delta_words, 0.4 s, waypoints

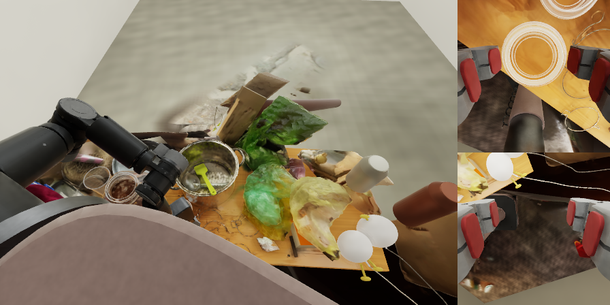R 543 496 -3, 1 100 -3, 88 -2 -48, 106. L -173 868 191, 0 100 1, 81 0 59, 93. Base. Head 29 56. Camera 914, 1 83 55, 100 -1 0

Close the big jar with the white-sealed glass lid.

R right 0 L up 144 away 28 tipnear 1 ccw 3 close 2 B500500500 E499500
